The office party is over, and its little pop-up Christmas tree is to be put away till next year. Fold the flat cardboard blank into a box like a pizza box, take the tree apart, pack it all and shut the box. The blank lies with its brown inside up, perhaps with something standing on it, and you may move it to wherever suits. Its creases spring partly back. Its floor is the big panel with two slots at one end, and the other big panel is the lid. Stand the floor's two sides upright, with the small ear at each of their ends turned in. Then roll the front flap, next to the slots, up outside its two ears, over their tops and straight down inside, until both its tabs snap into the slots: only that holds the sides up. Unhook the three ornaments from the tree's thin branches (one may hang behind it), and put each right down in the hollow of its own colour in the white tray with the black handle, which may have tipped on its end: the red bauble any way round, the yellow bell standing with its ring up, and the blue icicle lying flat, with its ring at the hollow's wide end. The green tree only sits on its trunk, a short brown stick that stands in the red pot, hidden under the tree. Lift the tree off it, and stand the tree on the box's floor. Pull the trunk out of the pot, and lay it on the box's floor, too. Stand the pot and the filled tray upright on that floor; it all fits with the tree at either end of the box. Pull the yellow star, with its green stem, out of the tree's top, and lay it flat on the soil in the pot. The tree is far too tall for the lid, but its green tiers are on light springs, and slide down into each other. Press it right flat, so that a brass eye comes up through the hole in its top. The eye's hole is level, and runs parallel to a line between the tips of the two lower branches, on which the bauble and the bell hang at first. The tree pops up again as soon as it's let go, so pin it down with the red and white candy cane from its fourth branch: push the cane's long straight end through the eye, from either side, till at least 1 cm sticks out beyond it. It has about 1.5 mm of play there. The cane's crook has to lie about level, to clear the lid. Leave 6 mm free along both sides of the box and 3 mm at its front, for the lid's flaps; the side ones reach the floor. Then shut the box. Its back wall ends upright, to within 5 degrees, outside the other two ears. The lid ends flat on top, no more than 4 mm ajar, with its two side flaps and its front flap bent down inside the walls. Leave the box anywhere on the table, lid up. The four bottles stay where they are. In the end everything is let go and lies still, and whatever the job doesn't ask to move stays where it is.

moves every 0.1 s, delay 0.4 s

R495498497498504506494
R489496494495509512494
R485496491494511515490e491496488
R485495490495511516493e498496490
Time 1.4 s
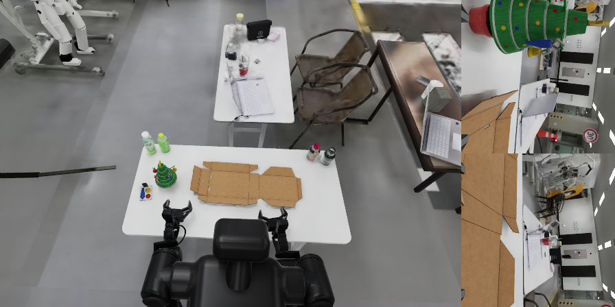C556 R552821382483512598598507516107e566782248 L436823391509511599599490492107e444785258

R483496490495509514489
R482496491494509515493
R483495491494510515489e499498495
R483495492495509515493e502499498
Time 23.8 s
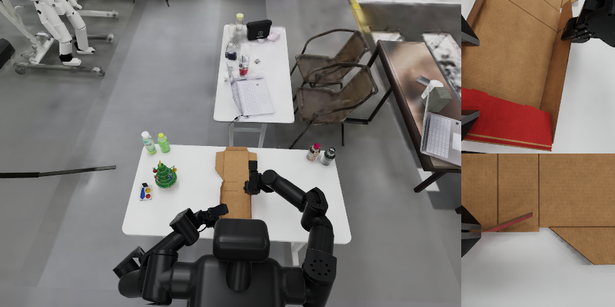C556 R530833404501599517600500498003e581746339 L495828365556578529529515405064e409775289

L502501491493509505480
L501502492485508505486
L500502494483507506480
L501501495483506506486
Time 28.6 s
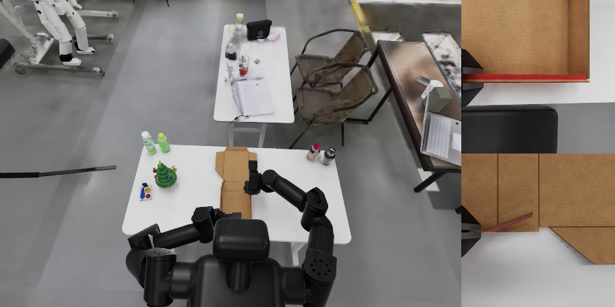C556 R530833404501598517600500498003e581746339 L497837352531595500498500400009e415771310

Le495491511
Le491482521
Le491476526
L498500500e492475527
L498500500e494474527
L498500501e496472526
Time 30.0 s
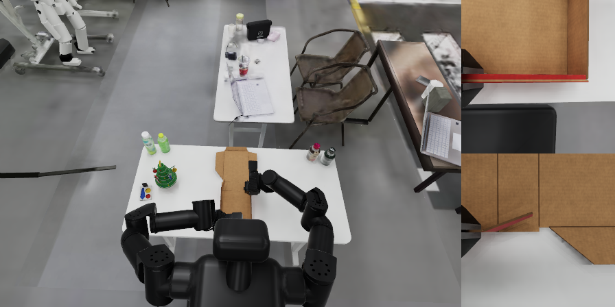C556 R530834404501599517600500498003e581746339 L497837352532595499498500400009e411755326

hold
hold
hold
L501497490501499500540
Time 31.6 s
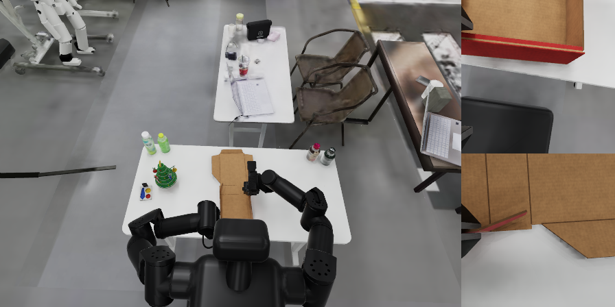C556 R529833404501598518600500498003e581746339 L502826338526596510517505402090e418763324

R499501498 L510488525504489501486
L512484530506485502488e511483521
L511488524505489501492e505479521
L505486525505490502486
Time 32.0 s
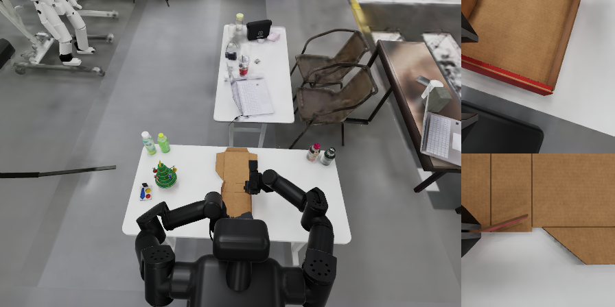C556 R530833405501598518600500498003e581746339 L505821349521596520534512407076e425761329

L507480530506485502488
L504471529507482502480
L497467521507482502486e498472518
L497479513505490501491e495476514
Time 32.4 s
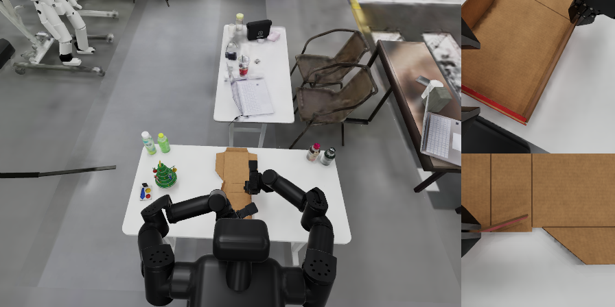C556 R530833404501598518600500498003e581746339 L508817358514595528549518415060e428756335

L498490509504499501500
L501497502
L502498501
L502498502
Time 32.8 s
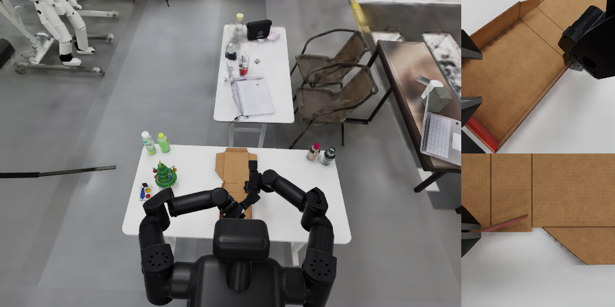C556 R530833404501598517600500498003e581746339 L508807366504593537566525429041e430751339

L502498502
L502498501
L502498501
L501498500
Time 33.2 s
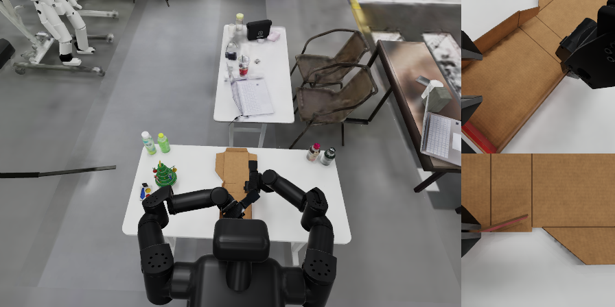C556 R530833404501598517600500498003e581746339 L508807366504593538566526429040e429749340

hold
hold
hold
hold
R502500499500503500498 L485500500500497500500
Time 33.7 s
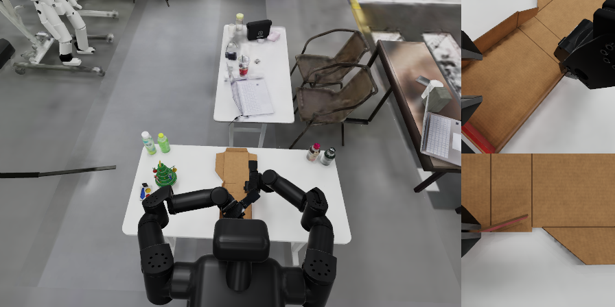C556 R530833404501598517600500498003e582746339 L508806367505592538566526429040e428749340

R505500497500507500498 L470499500500494499500
R507500497500509500498 L461500499500492498500e460485490
R506500497500509501498 L461500498499493498500e460480490
R505500497500508501498 L459498500500494499500
R506500497500508500498 L461499500501493498500
R506499496500509500498 L462500498501493498500
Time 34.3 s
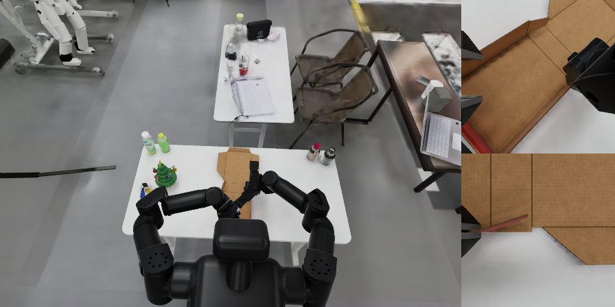C556 R531833403502599517600500490003e583747337 L500806366504592538571524434040e420747337

R505500496500509500498 L462500497499493498500e467481481
R505500496500509500498 L462500498499493498500e468478481
R504500495500509500498 L459498501501493499500
R504500495500509500498 L460499499501493499500
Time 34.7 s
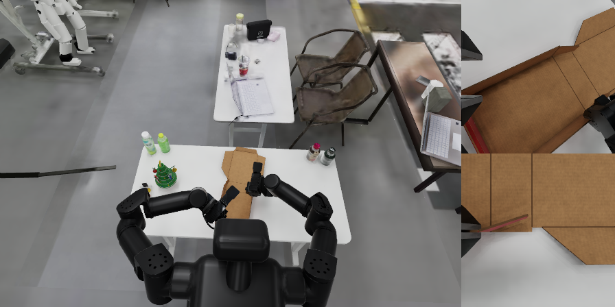C556 R533833401503599517598500479003e586750335 L484805367503592539578523441040e406741331

R504500495500508500498 L461500499500493499500
R504500495500508500498 L462502500500493498500
R504500495500509500498 L462502502500493498500
R503500494500509500498 L461502502500492499500
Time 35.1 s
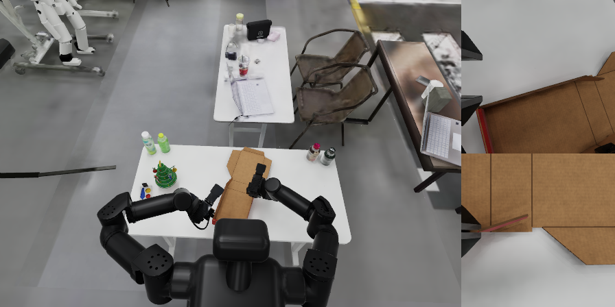C556 R534833399506599516594500467003e589752332 L469804367502592540584520449040e394735323

R503500494500509500498 L462503504500492499500
R503500494500509500498e505500498 L462505505500493498500
R503499494500509500498e505498499 L461505506500493498500
R503499497500504499514 L461505506499492499500
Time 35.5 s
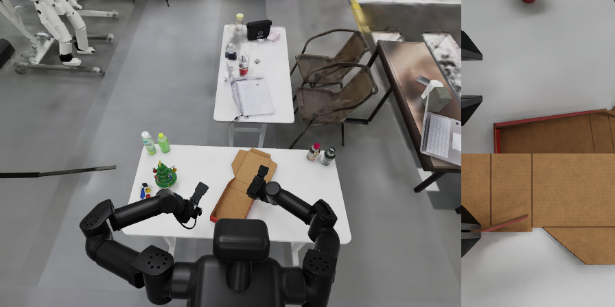C556 R535833397507599515590500456003e590754330 L454805369501592540589518458040e385730313

R502499500500501499514 L461505506500492499500
R502499501501500500511 L462505506500493498500
R501499502 L476504502499496499500
R501499502e501493505 L476503504500495499505
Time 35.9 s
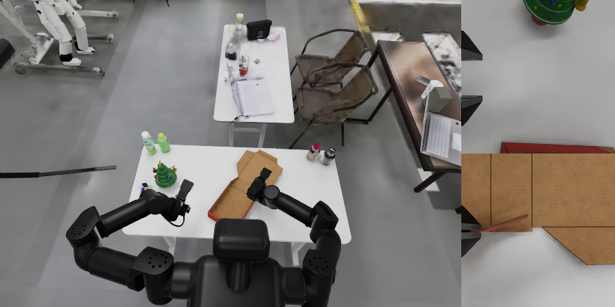C556 R536834395509599514585500447004e592755329 L440806372500592540593515467040e380725305

Re501492506 L470504505500494498505
R502498503 L460505506500492499500
L476504503500496500500
R499492499 L476504503500496499500
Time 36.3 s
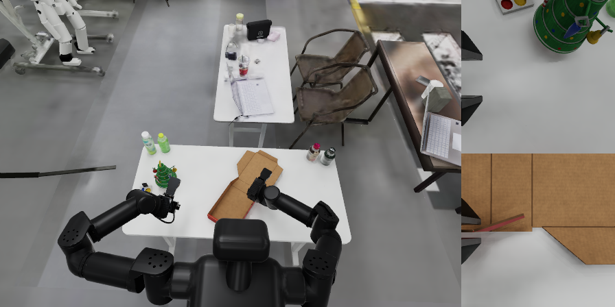C556 R536834394508599514584500447015e592754329 L430807374500592540596512473041e378722299

R499484497 L470505504499494498500
R498479498 L459505505500492499500
R499487500e504487507 L476504502500496499500
R499485499501499500500e507484507 L476505503499495499500
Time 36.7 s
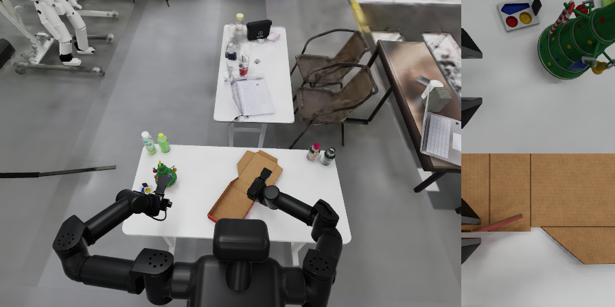C556 R536833394509599515585500447015e593753330 L419808377499591541597510480045e376720296

R501478497502497499500 L471506506499494498500
R500473496502496500500 L464507508500493499500
R502479495503492501500 L467509513500493499500
R503484495505489502500 L470512517499493498500
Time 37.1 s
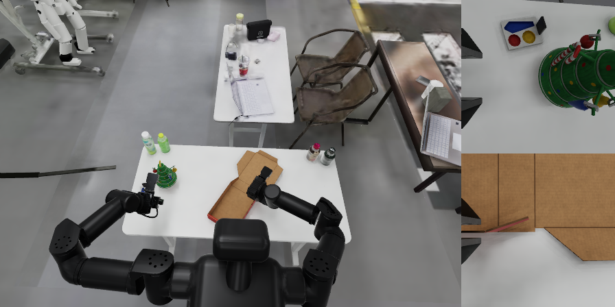C556 R536826393509598515585500447015e596750330 L407809380497591541599508488045e376719294

R506488494505489501500e520482498 L474513521499493498500
R507490492505489501500e520481497 L478513525500493498500
R509490493505488500500 L484514529501493498500
R510492491505489500500 L486514530500493498500
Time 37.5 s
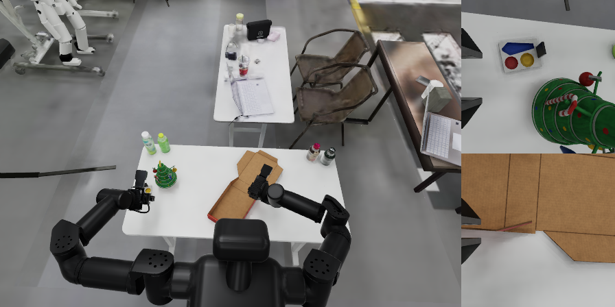C556 R536817392506598521590504457015e602745330 L394813386496592540600506498045e377720296

R510494490505489501500 L487514531500494498500
R511496489505488501500 L487514532501493498500
R512497490505489501500 L488515532500493498500
R514497488505487502500 L493509519500496499500
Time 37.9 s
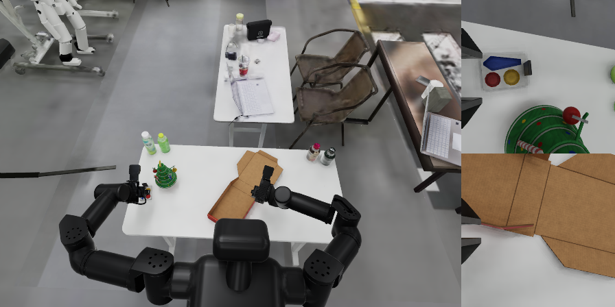C556 R539813389501596529596507473015e609740326 L386818397494592540600503508045e381726305

R516497485506484502500 L499503506
R518497484507483501500
R517497484507483501500 L499501498
R517497484507484502500 L499501498
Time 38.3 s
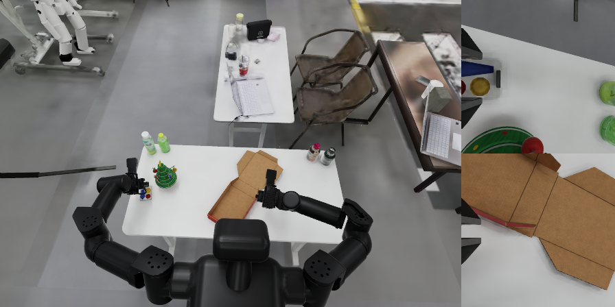C556 R543811385493593537599511492015e618736320 L382823408493592540599500516045e386731315

R517497484507484502500
R517498483506484501500
R517498483506484502500
R517497483506484502500
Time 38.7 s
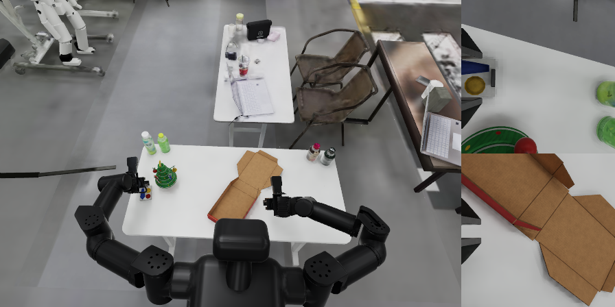C556 R549810379481587545597512519015e626730310 L382823408493591540599500517045e387731316

R517498482506484502500
R516498482506484502500
R516499482506484502500
R514499483506485502500
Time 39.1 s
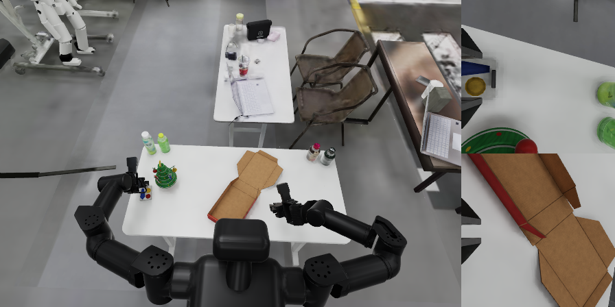C556 R556808374468582548589510544015e633725299 L382823408493592540599500517045e387731316

R512499485504488502500
R509500487503491502500
R504500492501495502500
R503501492500496502500
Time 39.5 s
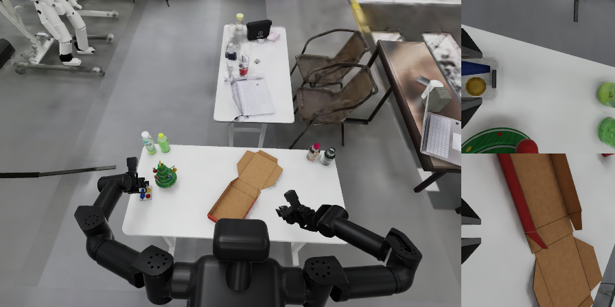C556 R562807368455576547576504565015e637720288 L382823408493592540599500517045e387731316

R503500493502495502500
R506501492501495502500
R505501491501495502500
R505500493502495501500
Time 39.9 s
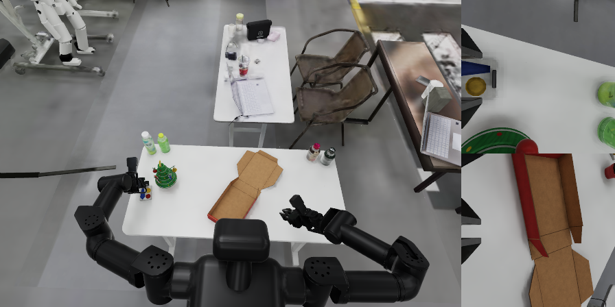C556 R565806365449573545568502573015e638718282 L382823408493592540599500517045e387731316

R504501492501495501500
R502501495
R500501497
R498500497
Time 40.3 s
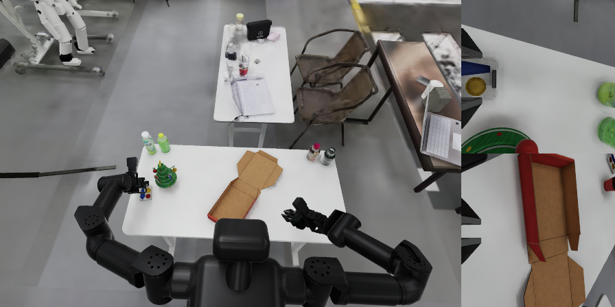C556 R567806363445571544562499579015e638717279 L382823408493592540599500517045e387731316

R498500497
R498500497
R498500497
R498500499
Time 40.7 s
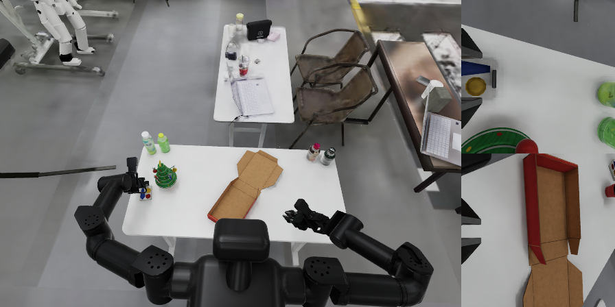C556 R568806362444571543560498580015e638717278 L382823408493592540599500517045e387731316

hold
hold
hold
L500511505
L499520508
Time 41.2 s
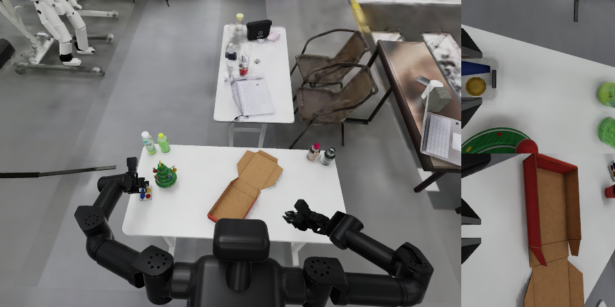C556 R568806361444571543560500580015e638717278 L382823408493592540599500517045e387731316

L502521506
L501516505
L500514506
L501512505
L501510504
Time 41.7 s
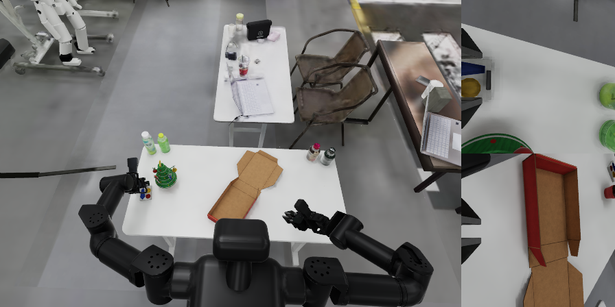C556 R567806362443571542560500580015e638717278 L381829410493591540599500517045e390734319

L501506503
L501506503
L501507503
L501507503
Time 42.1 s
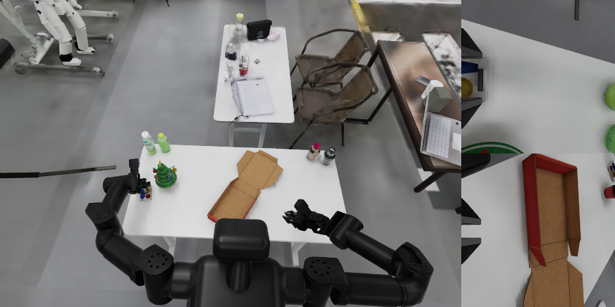C556 R567806362444571542560500580015e638717278 L381833412493591540599501517045e393736322

L501507503
L501505503
L502502502500500500465
L502500501500500500465
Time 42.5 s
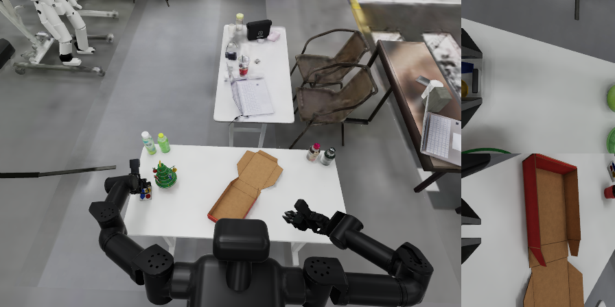C556 R567806362444571542560500580015e638717278 L381836413493592540599501517045e395738324

L501500501500500500476
L501500501500500499485
L501500501500500499485
L502500501500500500485
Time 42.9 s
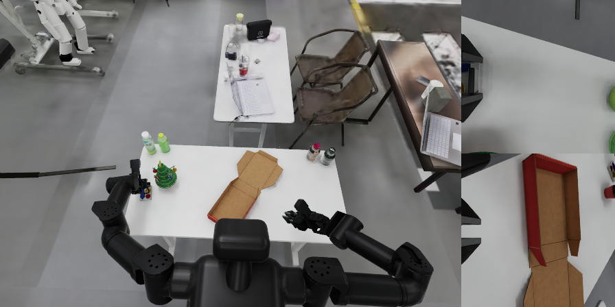C556 R567806362444571542560500580015e638717278 L381837413492592540599501517026e397739325

hold
hold
hold
hold
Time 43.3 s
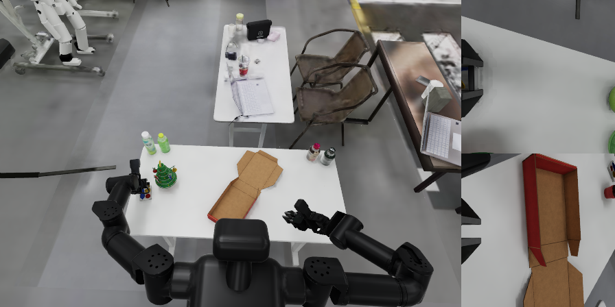C556 R567806362444571542560500580015e638717278 L381837414493592540599500517026e397739325

L500492500
L500483500
L499477495501504500490
L500477491501509500490
L500485486500514501490
L502492485500517501490
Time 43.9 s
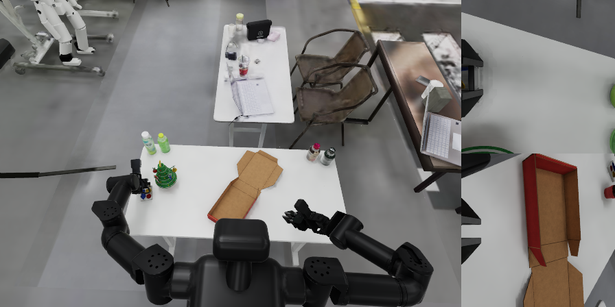C556 R567806362444571542560500580015e638717278 L382835413493592539599500517026e395737324

L502497483500519500490
L502497484501519500490
L501498483500518501490
L502499483500518501490
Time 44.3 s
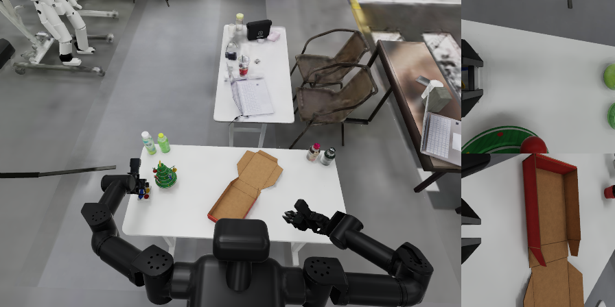C556 R567806362444571542560500580015e638717278 L384829408501592540600500497026e389732318

L503499484500519500490
L503499483500519500490
L502499483501518501490
L502499483501518500490
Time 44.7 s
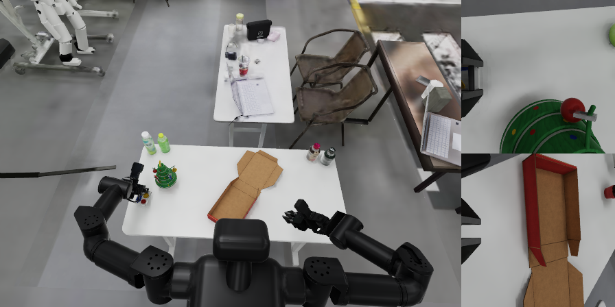C556 R567806362444571542560500580015e638717278 L386829402512592538595500470026e385729313

L502499482500519500490
L502500482500519501490
L502500482500518500490
L502500482500518500490
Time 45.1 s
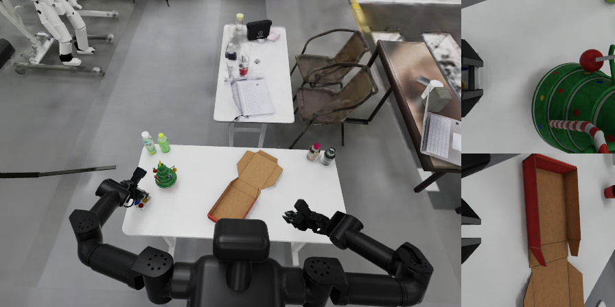C556 R567806362444571542560500580015e638717278 L388828395523591534583500444026e382728308

L501500482500518501490
L502501482500518501490
L502501482500519500490
L501501481499519500490
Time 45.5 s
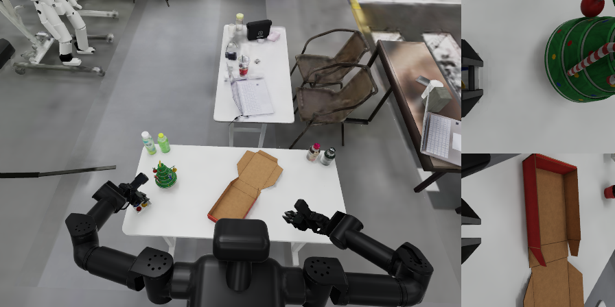C556 R567806362444571542560500580015e638717278 L390828388531591526564500423026e380727305

L500501481499518501490
L502500482500518500490
L502500482500518500490
L501501482500518501490
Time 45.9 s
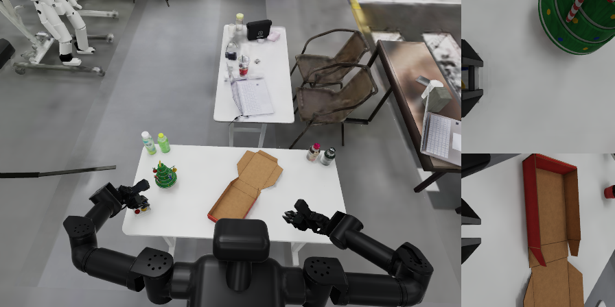C556 R567806362444571542560500580015e638717278 L392828381537591516539500408026e380726303

L502501482500519500490
L503501483500519500490
L502501483500518500490
L503500483499518500490
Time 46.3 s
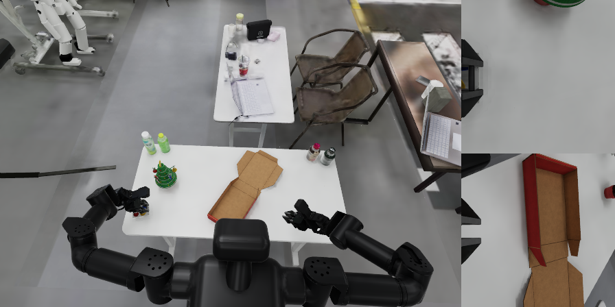C556 R567806362444571542560500580015e638717278 L393828374540592506513501401026e380727303

L503502483499519501490
L504502484500519500490
L504503485500519500490
L502506485500519500490
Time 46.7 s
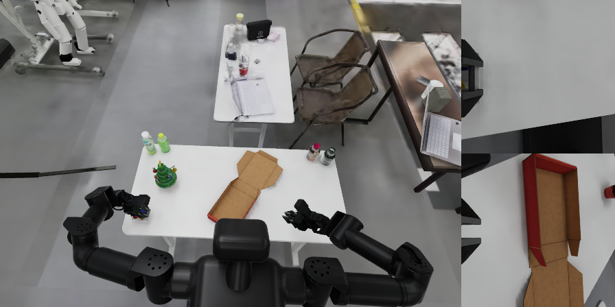C556 R567806362444571542560500580015e638717278 L394828367540592494485500401026e381728305

L502510491500518500490
L500511495500514500490
L501510497500511500490
L499509498500506500490
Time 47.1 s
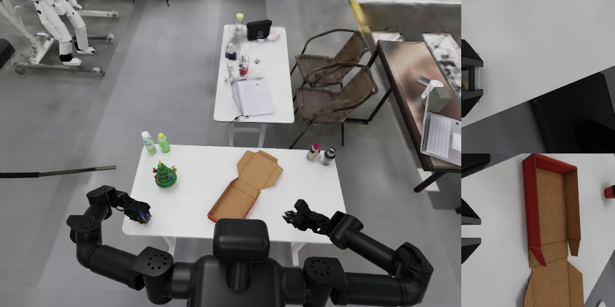C556 R567806362444571542560500580015e638717278 L396830360536592483457500410026e383730308

L500508500
L499508499
L499508498
L499508498
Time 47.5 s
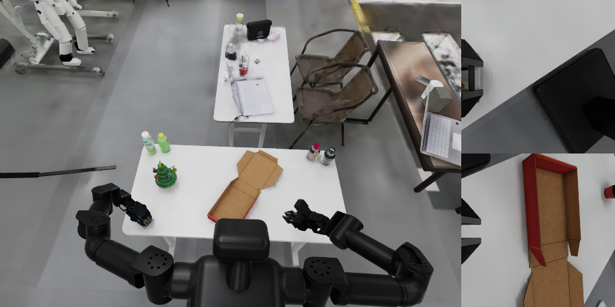C556 R567806362444571542560500580015e638717278 L396833359533592478443501418026e387734313

L499505498500500500519
L500502499500500500519
L499500499500500500515
L499500499
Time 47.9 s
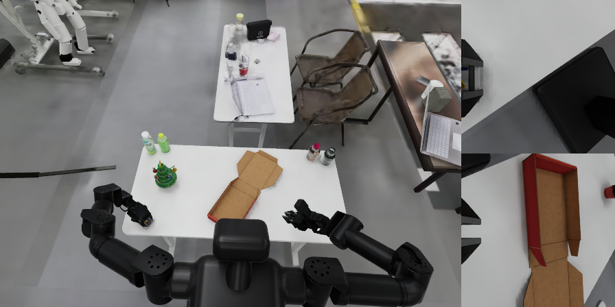C556 R567806362444571542560500580015e638717278 L396836359533592477443500418026e388736315

hold
hold
hold
hold
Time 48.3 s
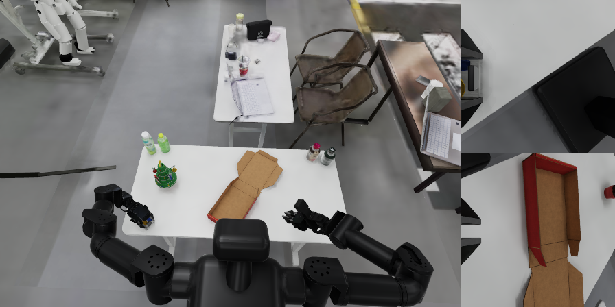C556 R567806362444571542560500580015e638717278 L396837359533592478443501418043e389737316

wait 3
L496489502
L492478505
L495474511500494498500
L500475513500490496500
L504482511499486495507
L507488510499483494507
L510492507498483494508
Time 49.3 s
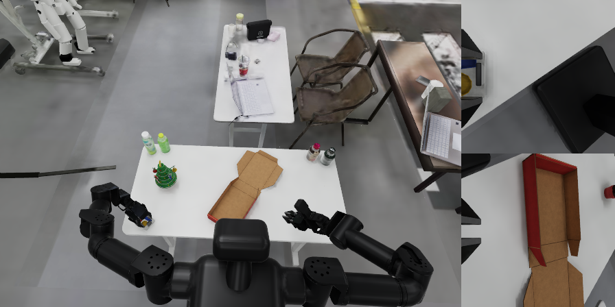C556 R567806362444571542560500580015e638717278 L395830361535591478446500416043e387734314

L510494506497483494500
L511495506498482493506
L511495506498482493500
L511495506498483493506
